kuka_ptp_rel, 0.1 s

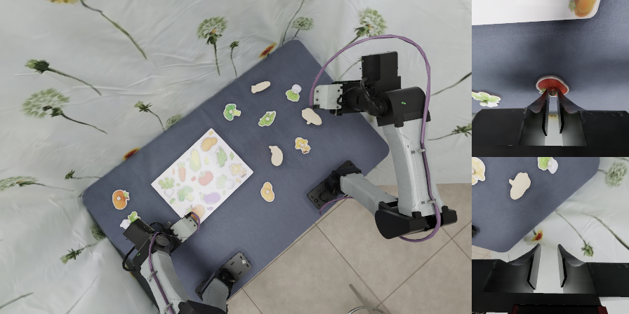R joints -28 67 74 -72 -4 -82, 211 -389 235, 40 -13 -91, 74 -54 40, 30. L joints 13 88 42 -44 0 101, 216 337 16, 0 0 -100, -100 -4 0, 13. Camera 211 25 964, 9 -7 -99, -63 -78 0

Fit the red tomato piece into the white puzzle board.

R: GRIP(30.3)
L: PTP_REL {A1 -0.55, A2 -1.41, A3 2.01, A4 -3.66, A5 0.24, A6 -0.42}
L: GRIP(3.2)
